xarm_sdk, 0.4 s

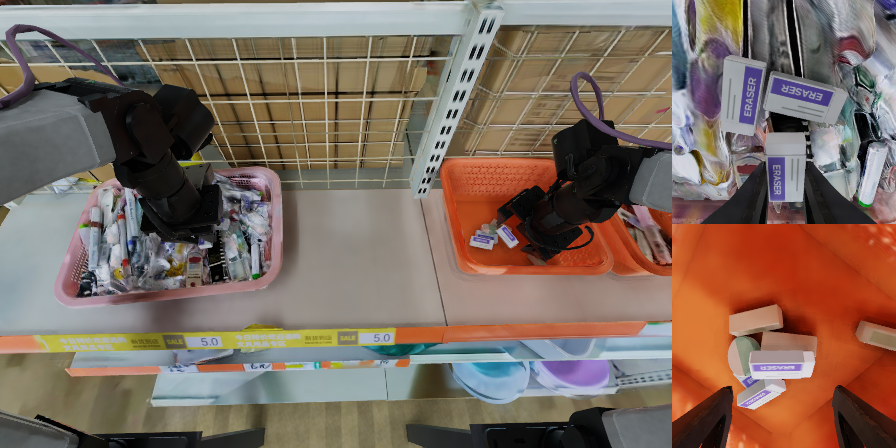R 336 -338 60, 24 1 -97, -80 -56 -20, 58. L 308 210 118, 2 -1 -100, 15 -99 1, 19. Camera 56 2 554, 53 -1 -85, -2 -100 0
right.set_servo_cartesian([336.1, -338.1, 59.9, -168.1, -7.1, -56.3])
right.set_gripper_position(551)
left.set_servo_cartesian([307.6, 210.3, 118.0, 179.5, -0.9, 8.4])
left.set_gripper_position(181)

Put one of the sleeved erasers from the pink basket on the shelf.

right.set_servo_cartesian([336.3, -338.0, 60.0, -168.0, -7.2, -56.3])
right.set_gripper_position(553)
left.set_servo_cartesian([308.8, 160.8, 157.2, 179.6, -2.1, -11.6])
left.set_gripper_position(119)
